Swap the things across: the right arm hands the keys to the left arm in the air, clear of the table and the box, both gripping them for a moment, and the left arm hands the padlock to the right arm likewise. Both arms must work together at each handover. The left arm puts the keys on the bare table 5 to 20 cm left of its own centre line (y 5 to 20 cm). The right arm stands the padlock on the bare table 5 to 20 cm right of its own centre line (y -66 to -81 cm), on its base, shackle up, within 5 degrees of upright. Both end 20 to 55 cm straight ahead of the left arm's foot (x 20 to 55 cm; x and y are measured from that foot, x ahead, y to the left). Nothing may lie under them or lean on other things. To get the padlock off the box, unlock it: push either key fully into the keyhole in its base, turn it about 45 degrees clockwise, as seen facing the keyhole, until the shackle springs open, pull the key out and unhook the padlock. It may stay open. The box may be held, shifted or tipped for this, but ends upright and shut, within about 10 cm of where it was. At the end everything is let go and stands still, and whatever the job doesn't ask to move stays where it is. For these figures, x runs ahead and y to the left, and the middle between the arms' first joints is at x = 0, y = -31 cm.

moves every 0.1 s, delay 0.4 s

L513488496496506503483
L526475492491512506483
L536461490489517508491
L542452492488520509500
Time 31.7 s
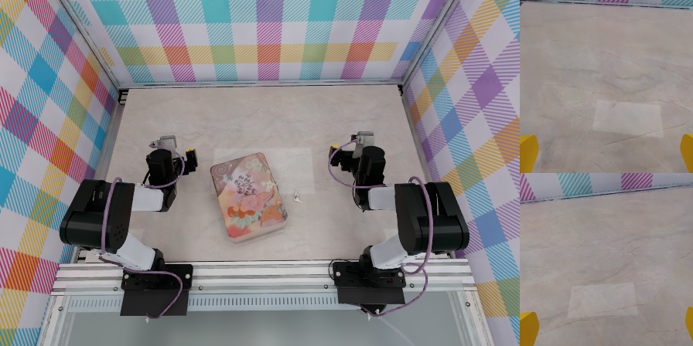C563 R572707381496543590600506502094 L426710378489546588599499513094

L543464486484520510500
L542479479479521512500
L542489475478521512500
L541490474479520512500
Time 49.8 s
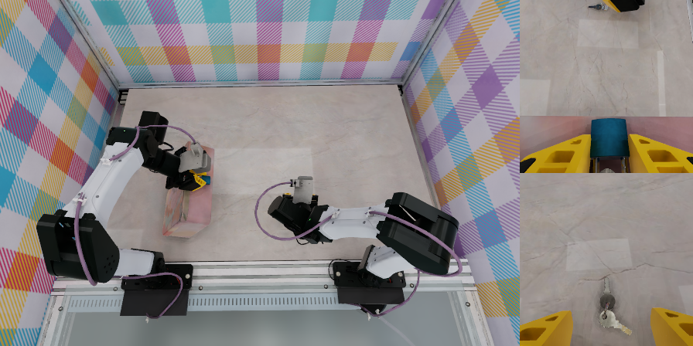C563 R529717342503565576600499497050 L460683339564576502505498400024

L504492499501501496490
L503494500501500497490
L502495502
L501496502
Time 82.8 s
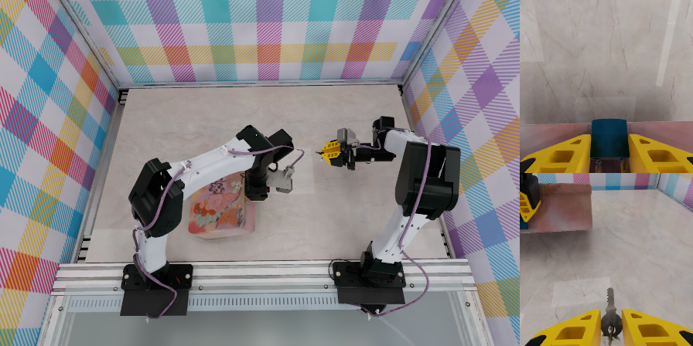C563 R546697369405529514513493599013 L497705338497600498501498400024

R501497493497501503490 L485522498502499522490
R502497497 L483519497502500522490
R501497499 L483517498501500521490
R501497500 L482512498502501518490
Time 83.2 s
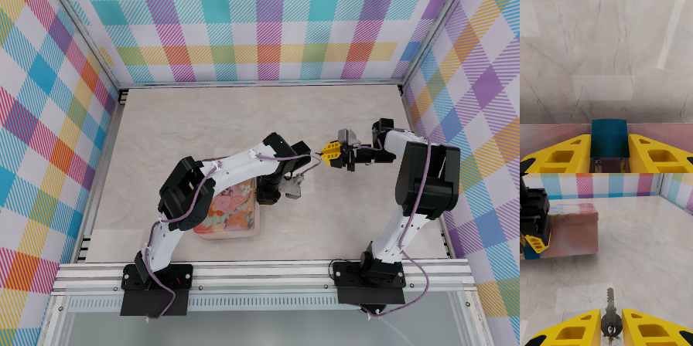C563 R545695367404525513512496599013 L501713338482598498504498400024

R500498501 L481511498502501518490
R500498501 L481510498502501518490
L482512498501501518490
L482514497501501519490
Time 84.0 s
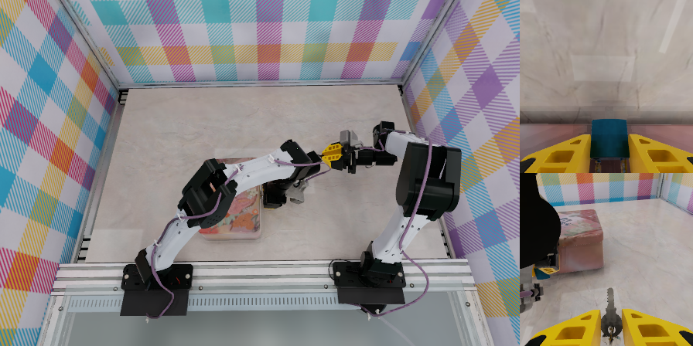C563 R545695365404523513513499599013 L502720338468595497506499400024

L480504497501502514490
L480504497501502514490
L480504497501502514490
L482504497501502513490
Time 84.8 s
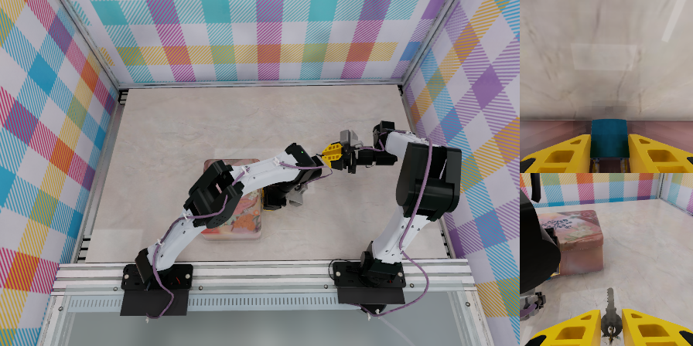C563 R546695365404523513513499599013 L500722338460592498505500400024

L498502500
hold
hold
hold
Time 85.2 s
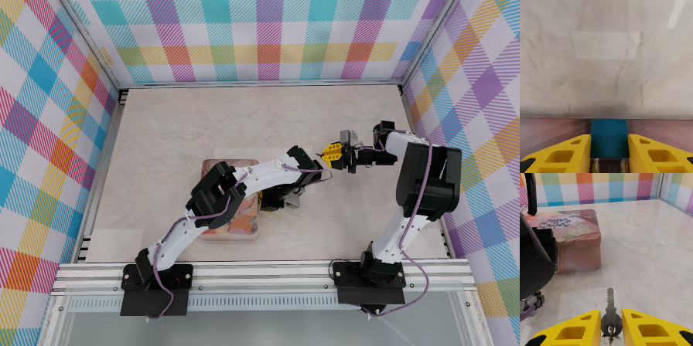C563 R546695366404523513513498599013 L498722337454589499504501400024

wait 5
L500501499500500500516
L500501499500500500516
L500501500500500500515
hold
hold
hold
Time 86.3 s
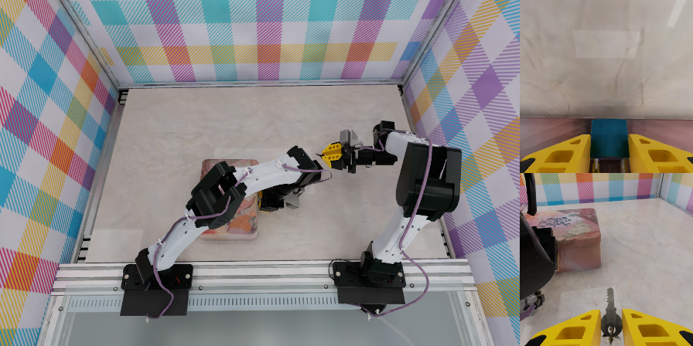C563 R546695366404523513513498599013 L498722337454589499504501400031

L511493500500500492486
L521486501499501486486
L525475501499501478492
L528464501500501471500
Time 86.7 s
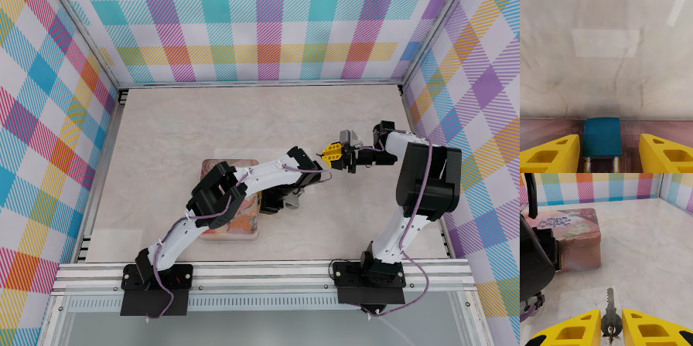C563 R546695366404523513513498599013 L497723337453588499504500400039

L530454502501500464500
L529446505502500462500
L529446509503500461500
L529451511503501461500
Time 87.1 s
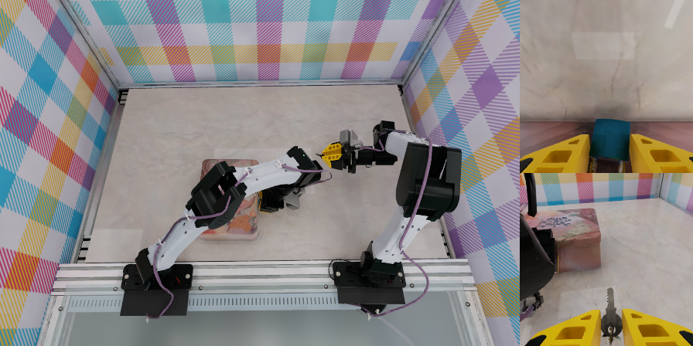C563 R546695366404523513513498599013 L499722336457590498503499400026

L528458513502502462500
L529460517502503461500
L530460523502505461500
L530460527502507460500
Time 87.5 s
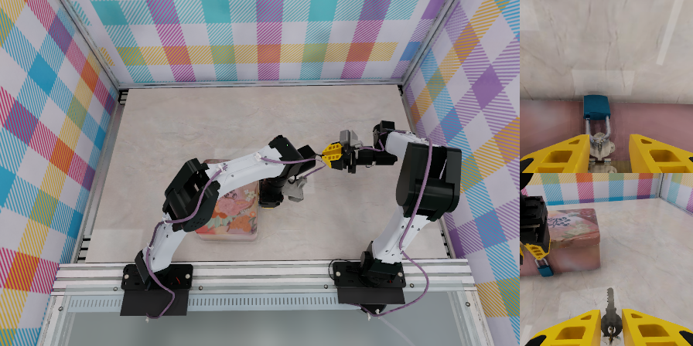C563 R546695366404523513513498599013 L502710336483598498505499400026

R488498499 L530460532503509459500
R477496498 L529461534503510459500
R467495498499501500490 L529461536504511459500
R462493501 L530460537505512458500
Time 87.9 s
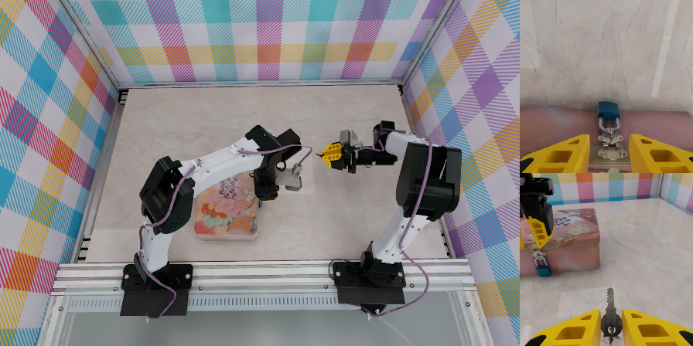C563 R546695366404523513513498599013 L504705340508600496505495400026

R467494507500503500490 L529460535506512460500
R472494510501504500490 L527462531506511463500
R478494512502504500490 L525466526506511467500
R486495511502504500490 L524471519506509474500
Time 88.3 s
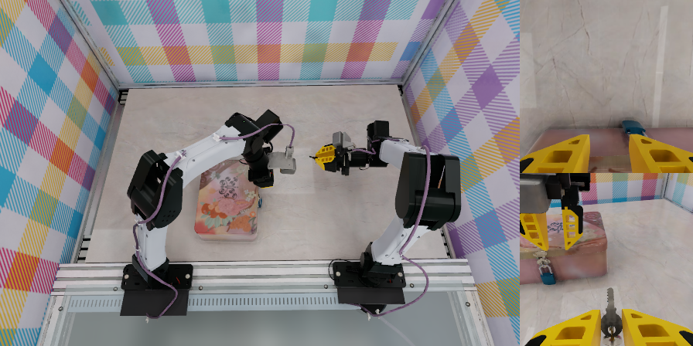C563 R538694363404524512512500599013 L505702349534594492501491400026

R488495509502504500490 L522475518506508477500
R489496506502503500490 L521475518506507478500
R488497503503502500490 L519474520506506479500
R489497503503502499490 L517473522507506479500
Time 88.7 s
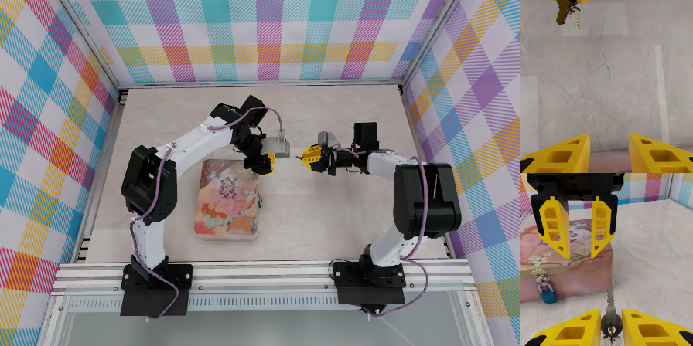C563 R529693363404524512513502599013 L507697357555583489494491401026

R490497503503502499490 L517472522507506480500
R490497503504502499490 L518471521508506480500
R490497502504502500490 L517470521508505480500
R493498502503502500490 L516471518508505482500
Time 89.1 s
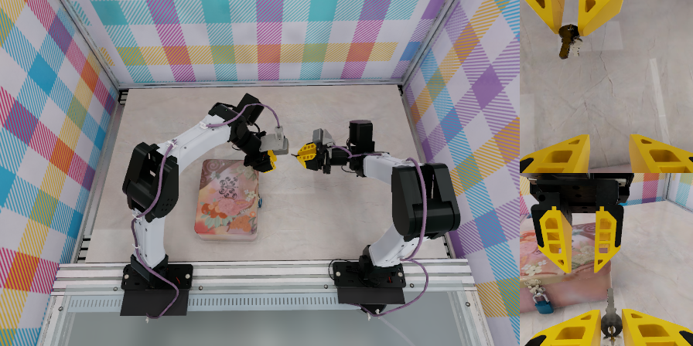C563 R526692364404524513514503599013 L509697359562577486490490401026

R496498503503501500490 L515472516508504484500
R498498503504501499490 L515473514509504486500
R498498503504501499490 L514474513509503487500
R498498503504501499490 L513474513509503487500
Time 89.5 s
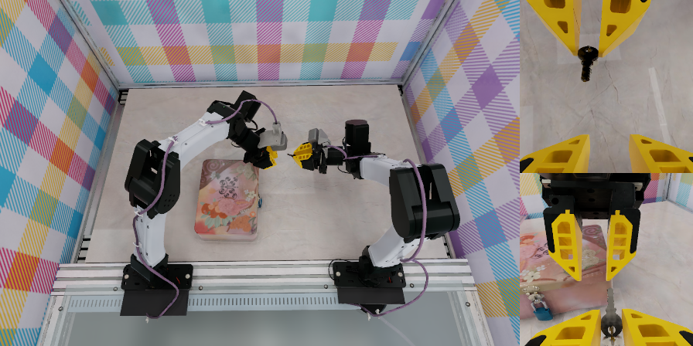C563 R523692364404524514515504599013 L510696361567572484488490401026

R498498503504501499490 L513474513508503487500
R498498502504501500490 L512476511508503489500
R499498502504501500490 L509481509506502491500
L505489505504501495500
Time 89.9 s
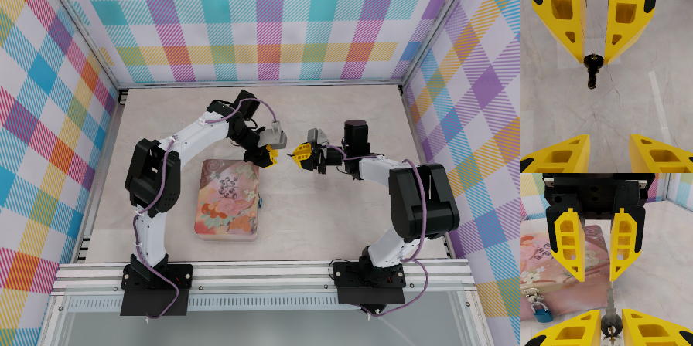C563 R523692364404524514516504599013 L510696362569570484487490401026

L501495501
L500497500
L499498500
L498499499
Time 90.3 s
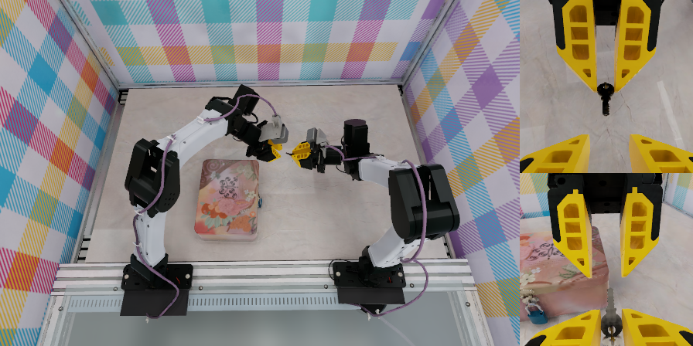C563 R522691364404524516516500599013 L513691365575565486484498401026

L498499499
L498499499
L498499499
L499499499
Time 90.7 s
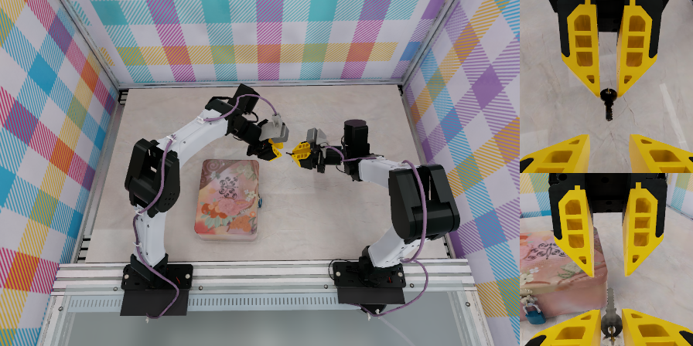C563 R522691364404524516517500599013 L514690366576563487484499401026

L499499499
L499499498
L499499498
L503500498500500501489
L507500497500500501489
L510501497500500501494
L509501498
L511501498
L514502498
L516502498
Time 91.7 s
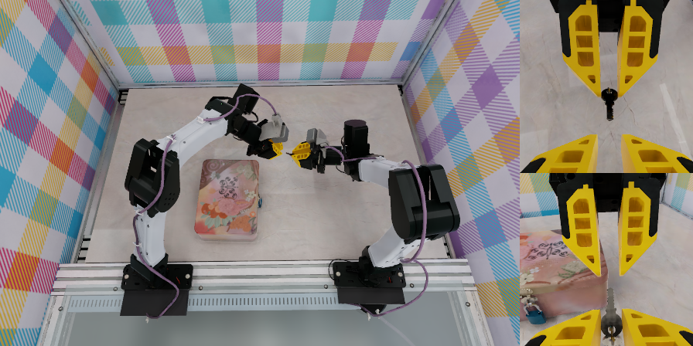C563 R522691364404524516517500599013 L514690366576563487484499401015

L517503500
L515503502
L512504503
L509506503
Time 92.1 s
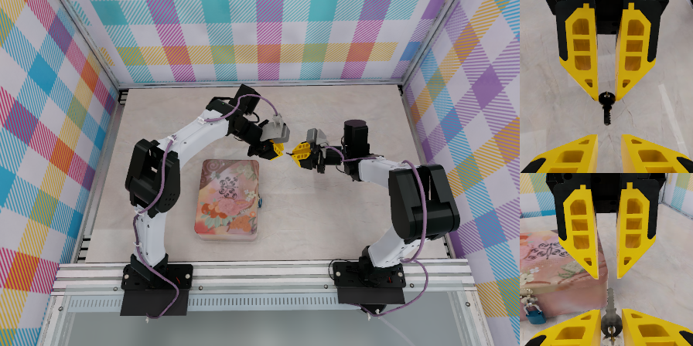C563 R522691364404524516517500599013 L515690365576563486484498401015

L508507503
L508507503
L508507502
L508507502
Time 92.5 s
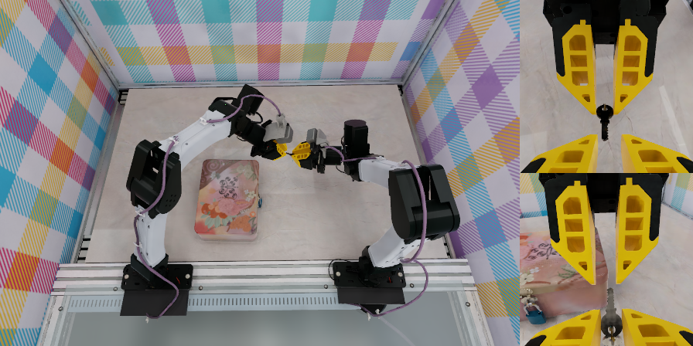C563 R522691364404524516517500599013 L517689364577563486483499401015

L505508502
L502509502
L500508502
L500504501
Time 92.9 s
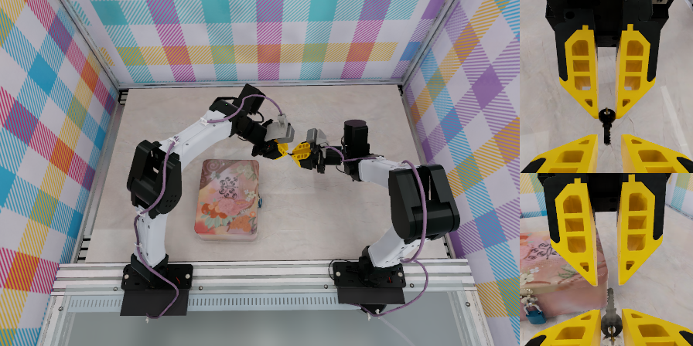C563 R522691364404524516517500599013 L518688364576563488484500401015

hold
hold
hold
L500499500500500499485
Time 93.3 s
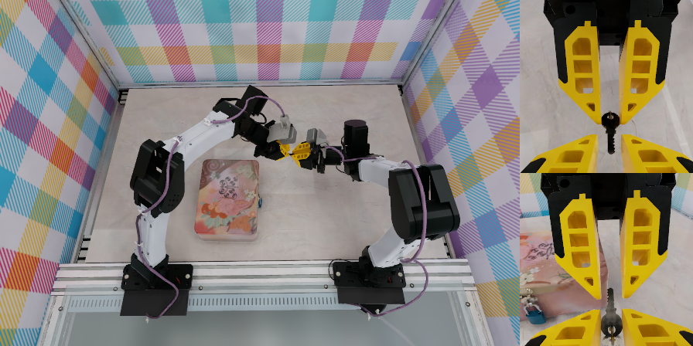C563 R522691364404524516517500599013 L519691365576564488484499401015

L500499500500500499485
hold
hold
hold
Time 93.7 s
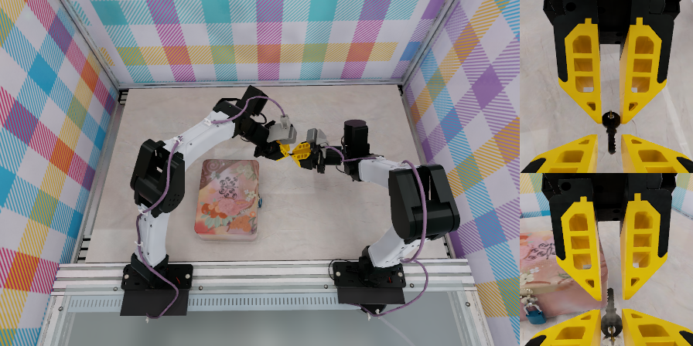C563 R522691365404524517517500599013 L519691365576564487484499401009

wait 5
R500500499499499500521
R500500499499499500521
R500499499499499500518
L498502496
R500498502 L496503494497501502497
R500497502 L497502495497501502497
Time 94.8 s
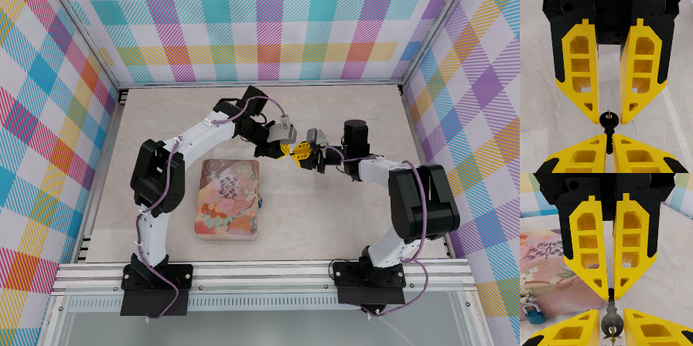C563 R522691364404524516517500599023 L519690365576564488484500401003

R508495501503500500511 L482499495497501501497
R516493500503500500511 L468496495
R523491499503500500507 L455492496
R520492501 L462485498
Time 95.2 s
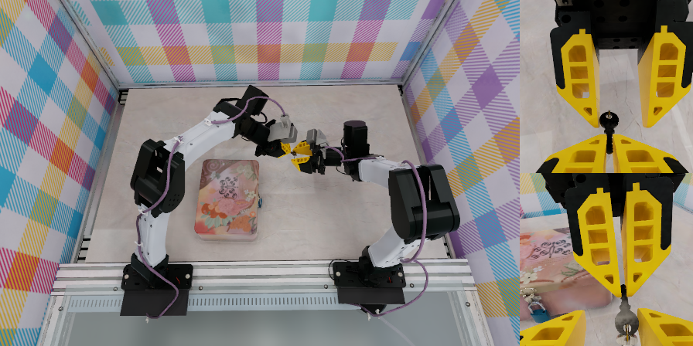C563 R522692364404525515517503599032 L520690366577563489485502401003

R518495500502503499500 L463478498503498498497
R515498498502505498500 L463479494504496498497
R519498499503508497500 L456483494503493498497
R516501499502507497500 L466484500504495498497
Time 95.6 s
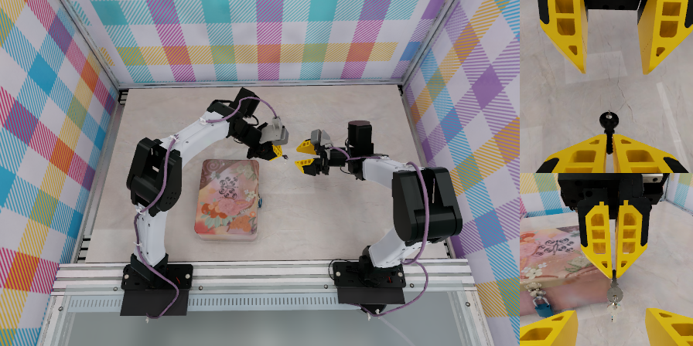C563 R526691363404524515516501599043 L512694366575565486486496401003

R516507499501509495500 L466485505505492497497
R516510500500511494500 L466488504505491496497
R519511500500513493500 L458490502504488497497
R516509502501511494500 L468486506505490497497
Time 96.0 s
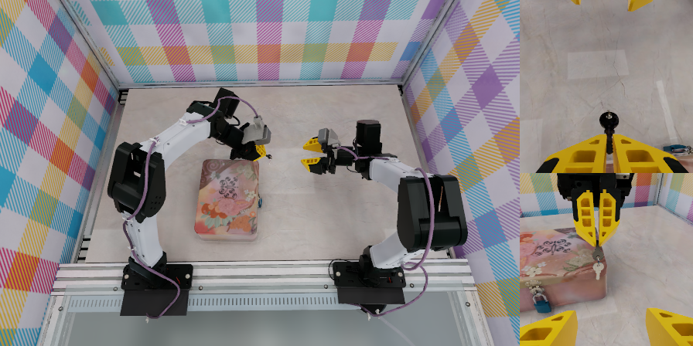C563 R530687363405524519519497598043 L499691364576565491492495400003

R516509504501512494500 L469485508506489496497
R517510504501513494500 L467487506506488496497
R520509504501514494500 L458490505504485497497
R518506506502512495500 L467488507504488497497
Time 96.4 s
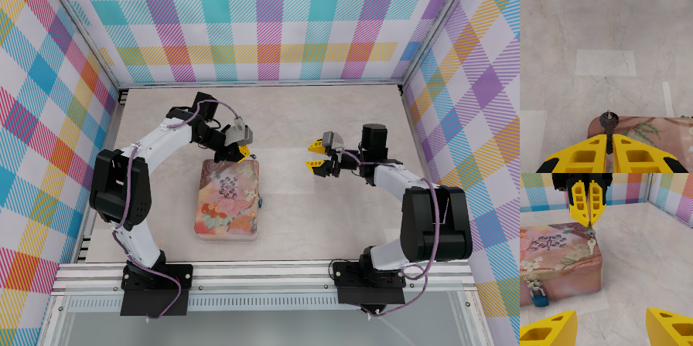C563 R533687361407526525525494597043 L487692364576565499503495400003

R518505507502513495500 L469487508505489497497
R518507506502513494500 L467489506505488497497
R520507505502515494500 L457492504504486498497
R518506506502513495500 L467490505504489498497
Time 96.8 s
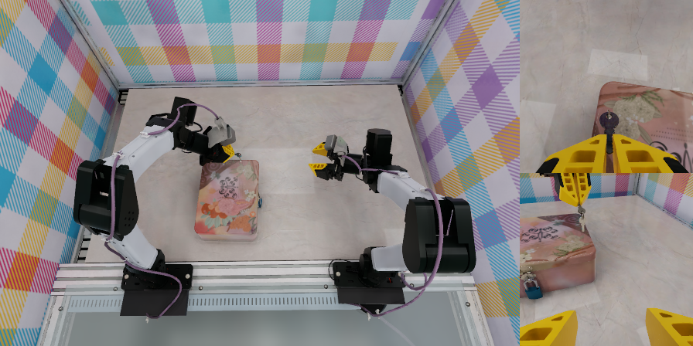C563 R536688360410530533532492595043 L476692365577563510516496401003

R518506506502513495500 L469489505505489498497
R519506507502514495500 L467490505504489498497
R522506506502515495500 L458491504504486498497
R519505507502513496500 L467490505504489498497
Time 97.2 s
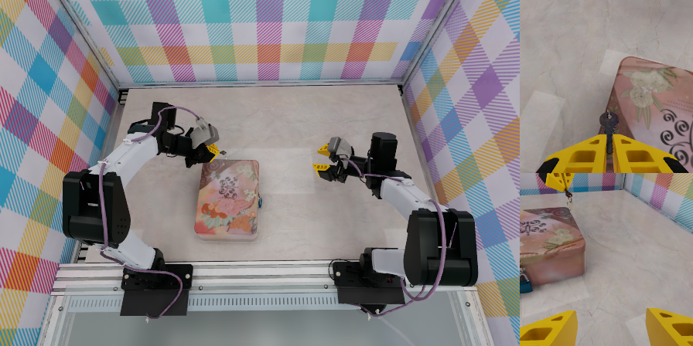C563 R539688360414532540538487592043 L464692366575562521530497405003

R519504507502514495500 L468492503504489498497
R520505507502515495500 L467494503504488498497
R523505506503516494500 L458495504504485498497
R525505506503517494500 L455498507504484499497
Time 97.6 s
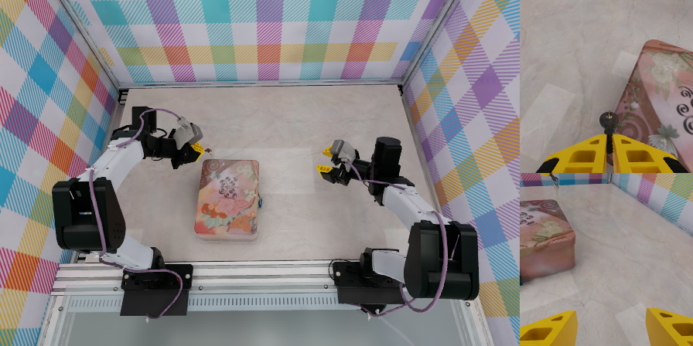C563 R543689359419534548545484588043 L452692367572562532542497409003

R525505506503517494500 L456500508505485499497
R524505506503517494500 L460502508505487499497
R525505506503517494500 L460506508505488499497
R526505506503518494500 L461510509505488499497
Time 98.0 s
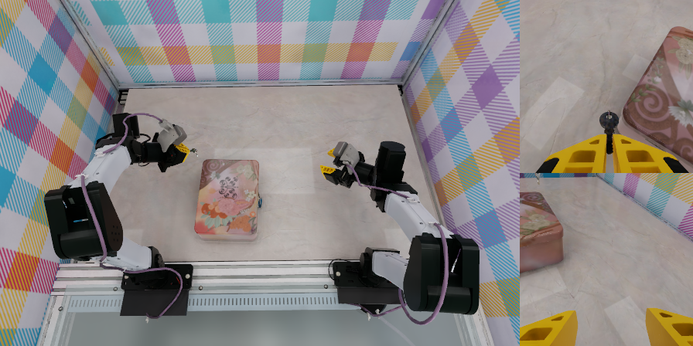C563 R546689359425536555552479583043 L441693368568561542555497416003

R526505506503518495500 L463514510504489499497
R526505505503518495500 L464521510502489499497
R527505506503518495500 L463524511502489499497
R527504506503518495500 L464523511503489499497
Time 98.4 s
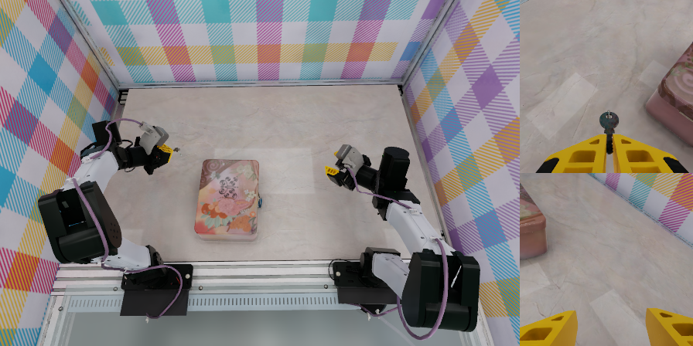C563 R551689358433538564558473577043 L427695369560559553567498426003

R527503506503518495500 L463523511503489499497
R527503505503518495500 L462523512504488500497
R528503505503518495500 L462522512504489500497
R523504505502515496500 L464525509504489500497
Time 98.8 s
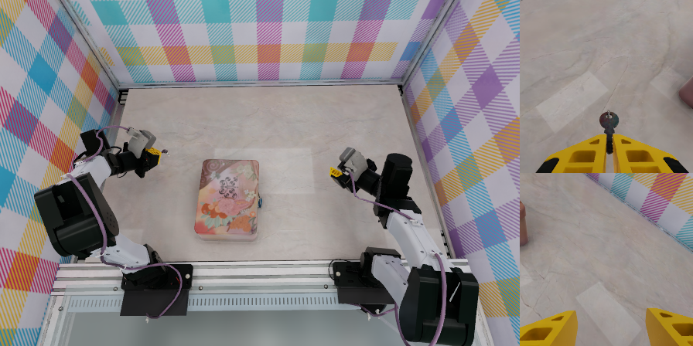C563 R555690358442539572565468569043 L416703371554558561576498435003

R519505505501512498500 L467525507504490501497
R515505505500510499500 L476519504503493501497
R513505505500509500500 L482517501503496501497
R512503505500508500500 L486516499503498501497
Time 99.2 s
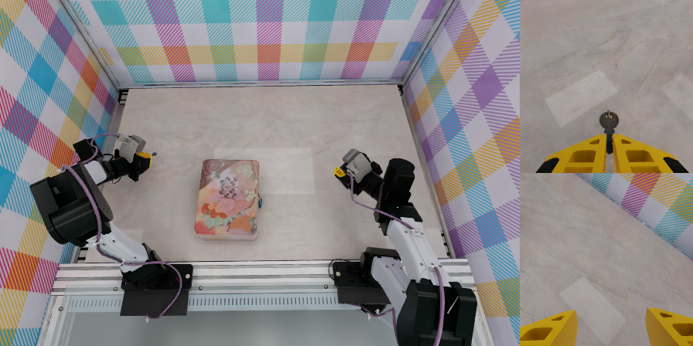C563 R559689357452538579570462561043 L405711373547557567583497445003

R511503504501507500500 L489519495
R510500504501506500500 L492514496
R507499504502504500500 L494510497
R504497504 L495508498502501502497
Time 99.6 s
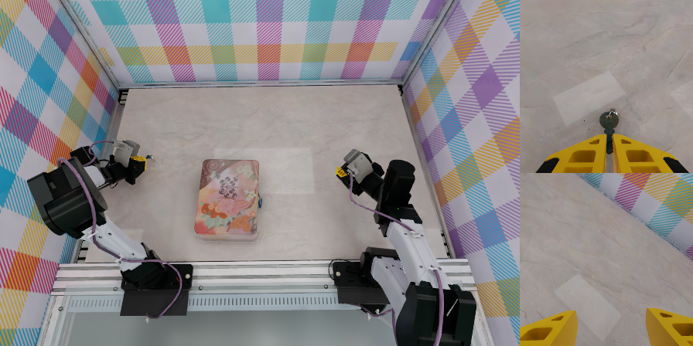C563 R561690358455539581571461558043 L398717374542556571587498450003

R501498502 L495510496
L495512495
L495512495
R499502500 L495512495
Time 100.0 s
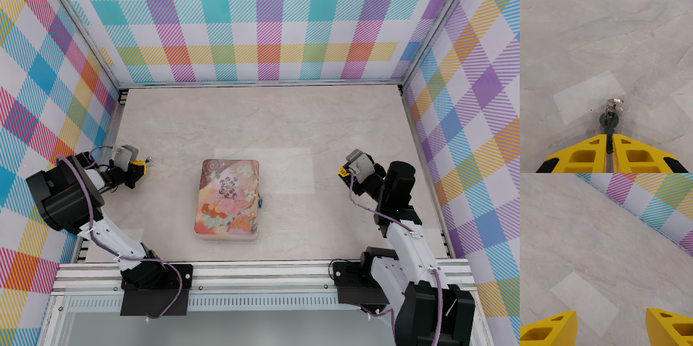C563 R563691358460539583575461554043 L396721372542556572588497452003

L496510496
R499502500 L497507497
L497505498
L498503499
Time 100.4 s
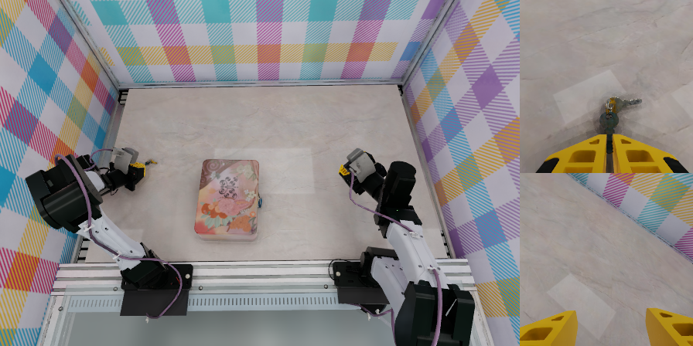C563 R564690359460537584575460553043 L396724371541556572588497452003

L498503499
L498504498
L498504498
L498503498
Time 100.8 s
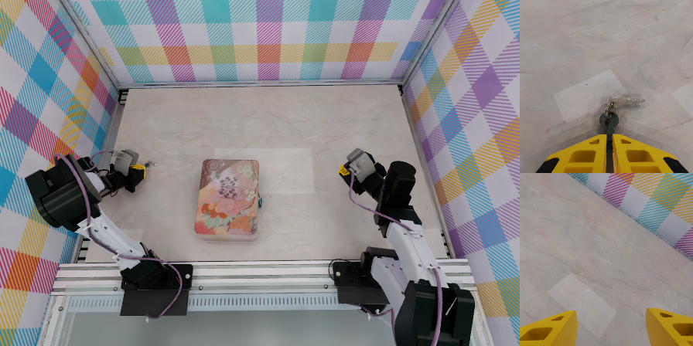C563 R564690359460538584575461553043 L395725371541556572587498452003

L499502499
L500502499
hold
hold
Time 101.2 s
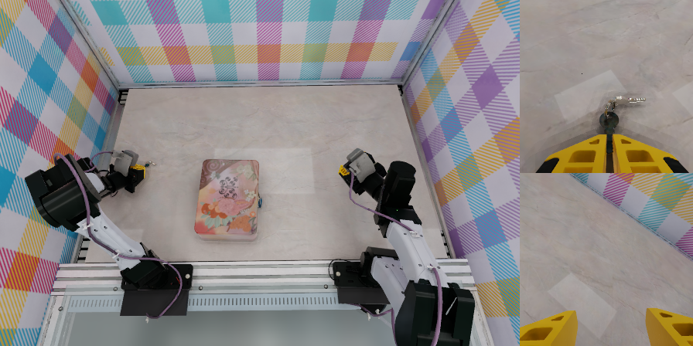C563 R564691359460538584575461553043 L395726370541555572587498451003

hold
hold
hold
hold
